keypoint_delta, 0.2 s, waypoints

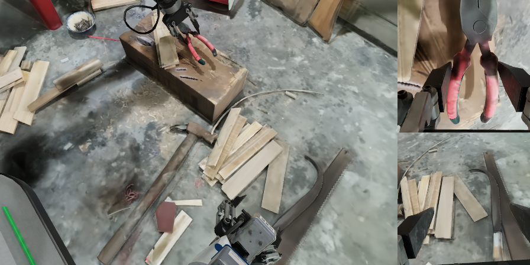R 124 528 57, 55 64 54, 70 0 -71, 84. L -19 634 604, 39 92 2, 77 -34 54, 49. Camera 793, 0 92 40, 100 0 0

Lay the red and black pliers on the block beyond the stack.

R500500500497500503503500496 L500501500466514476533485522
